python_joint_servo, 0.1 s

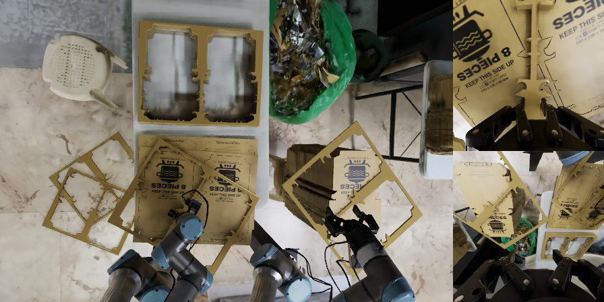R joints 46 -128 110 -94 -69 -41, 374 -318 1181, 50 1 -87, -1 100 1, 88. L joints 43 -103 146 -122 -93 -195, 254 178 786, -17 10 -98, -52 -85 0, 40. Camera 604 196 2089, -5 -16 -99, 0 -99 16
right.servo_j([0.796, -2.226, 1.914, -1.644, -1.206, -0.712])
right.gripper.move(0.088)
left.servo_j([0.758, -1.796, 2.544, -2.133, -1.622, -3.397])
left.gripper.move(0.040)

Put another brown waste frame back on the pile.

left.servo_j([0.752, -1.853, 2.512, -2.050, -1.618, -3.402])
left.gripper.move(0.000)
